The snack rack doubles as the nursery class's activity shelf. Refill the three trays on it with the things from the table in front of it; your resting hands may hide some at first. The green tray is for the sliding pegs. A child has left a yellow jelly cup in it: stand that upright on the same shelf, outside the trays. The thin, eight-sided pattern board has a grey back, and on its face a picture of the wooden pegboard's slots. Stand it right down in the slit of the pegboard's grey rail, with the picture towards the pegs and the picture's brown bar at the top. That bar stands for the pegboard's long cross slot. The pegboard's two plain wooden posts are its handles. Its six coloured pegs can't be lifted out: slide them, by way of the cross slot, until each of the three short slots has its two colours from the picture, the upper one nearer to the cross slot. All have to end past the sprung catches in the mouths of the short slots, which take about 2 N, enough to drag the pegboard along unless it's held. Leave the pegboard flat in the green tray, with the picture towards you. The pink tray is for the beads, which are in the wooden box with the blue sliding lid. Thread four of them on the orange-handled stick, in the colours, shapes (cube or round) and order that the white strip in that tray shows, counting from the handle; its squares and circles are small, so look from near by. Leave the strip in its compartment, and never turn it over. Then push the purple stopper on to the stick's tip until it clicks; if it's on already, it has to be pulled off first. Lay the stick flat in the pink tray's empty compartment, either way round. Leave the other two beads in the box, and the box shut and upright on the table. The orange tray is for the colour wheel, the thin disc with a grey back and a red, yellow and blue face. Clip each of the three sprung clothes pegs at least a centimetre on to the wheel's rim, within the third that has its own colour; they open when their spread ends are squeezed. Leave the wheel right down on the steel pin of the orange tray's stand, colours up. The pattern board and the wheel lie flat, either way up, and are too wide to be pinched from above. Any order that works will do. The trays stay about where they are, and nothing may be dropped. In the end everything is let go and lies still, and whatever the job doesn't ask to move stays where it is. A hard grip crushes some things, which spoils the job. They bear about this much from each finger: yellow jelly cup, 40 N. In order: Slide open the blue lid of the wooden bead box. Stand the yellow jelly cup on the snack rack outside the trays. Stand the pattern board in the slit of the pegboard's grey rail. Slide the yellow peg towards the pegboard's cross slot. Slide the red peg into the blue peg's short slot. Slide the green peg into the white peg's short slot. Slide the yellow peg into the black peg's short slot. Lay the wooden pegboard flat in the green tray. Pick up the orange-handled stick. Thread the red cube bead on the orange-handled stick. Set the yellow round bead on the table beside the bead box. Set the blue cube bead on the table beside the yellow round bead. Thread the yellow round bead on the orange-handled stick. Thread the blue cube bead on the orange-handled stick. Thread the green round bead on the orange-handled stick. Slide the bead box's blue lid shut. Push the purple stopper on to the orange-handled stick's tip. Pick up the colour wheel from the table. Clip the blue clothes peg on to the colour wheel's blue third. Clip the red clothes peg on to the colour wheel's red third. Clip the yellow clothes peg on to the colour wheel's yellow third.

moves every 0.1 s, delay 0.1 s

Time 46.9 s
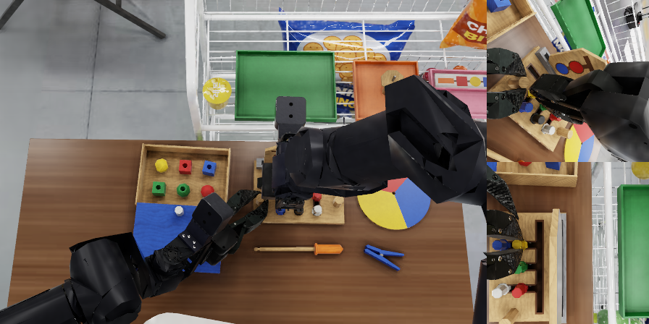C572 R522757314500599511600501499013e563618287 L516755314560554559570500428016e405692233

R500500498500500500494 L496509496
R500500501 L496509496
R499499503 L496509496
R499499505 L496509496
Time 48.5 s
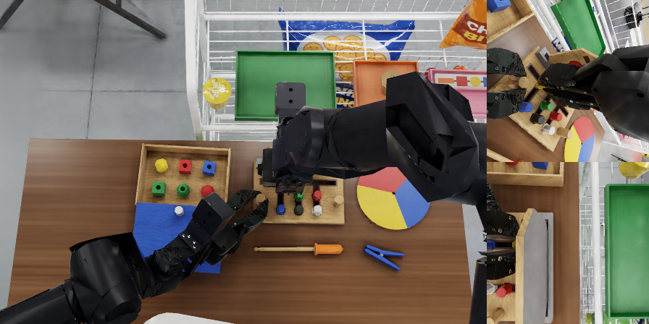C572 R523757320500600510600500499013e562620287 L516755314560554559570500428016e405692233

R500501505501500500505 L496509496
R500501503501500500491 L496509495
R500501500501500500487 L496509495
R500501500501500500491 L496509496
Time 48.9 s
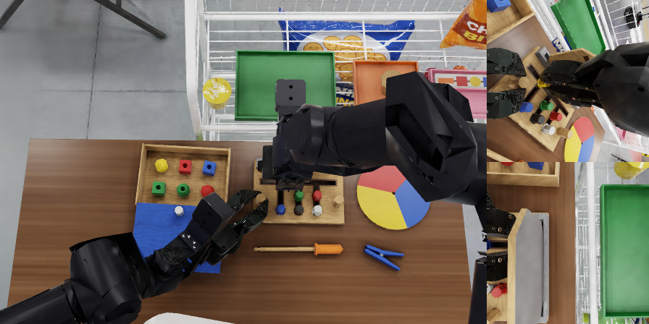C572 R523757322500599511600500499014e562620287 L516755314560554559570500428016e405692233

R500501500500500500494 L496509496
R500501500500500500494 L496509495
R500501500500500500494 L496509495
R497501500 L496509496
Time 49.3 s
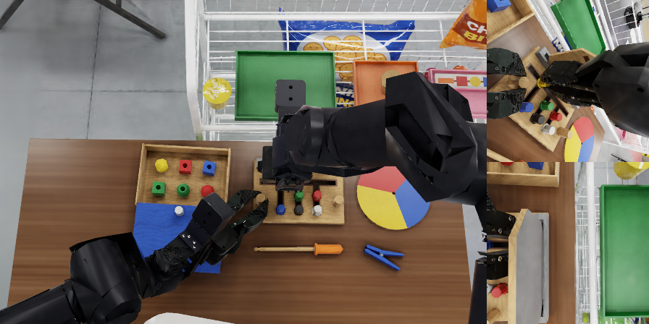C572 R523757322500599511600500499013e562620287 L516755314560554559570500428016e405692233

R494500500 L496509496
R492500500 L496509495
R495500500 L496509495
R496500499 L496509496
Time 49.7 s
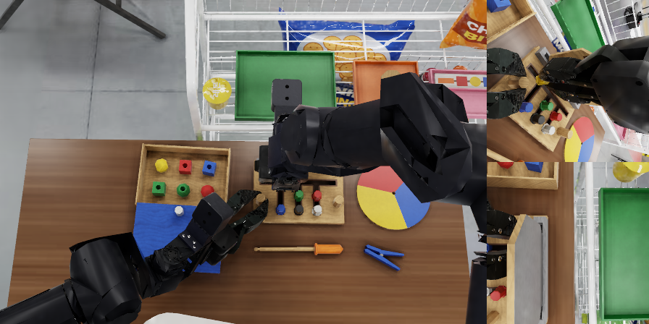C572 R521757322500599511600500499013e561620288 L516755314560554559570500428016e405692233

R498501499 L496509496
R499501499 L496509495
L496509496
L496509496
L496509495
L496509495
L496509496
L496509496
L496509495
L496509495
L496509496
L496509496
R490500499 L496509495
R482500499 L496509495
R482500498 L496509496
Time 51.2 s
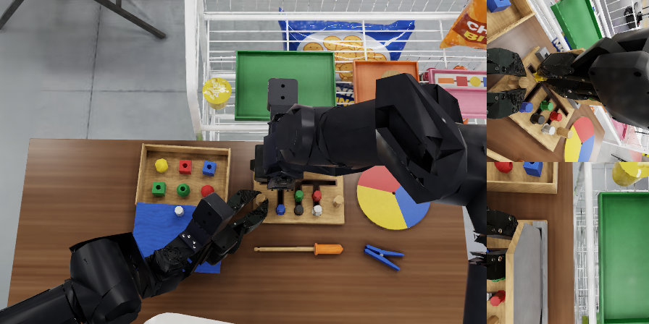C572 R518757322500599511600500499013e560621288 L516755314560554559570500428016e405692233

R491500499 L496509496
R497500499 L496509496
R499500499500501500514 L496509495
R500499499500501500513 L496509495
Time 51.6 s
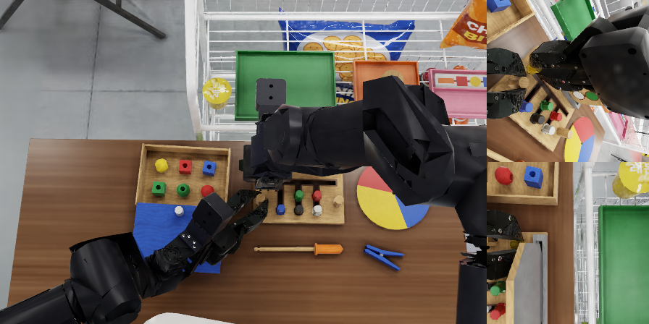C572 R515757322500599511600501498014e558622288 L516755314560554559570500428016e405692233

R501487499500500500510e509493499 L496509496
R502474501e512483498 L496509496
R500480504 L496509495
R499492503 L496509496
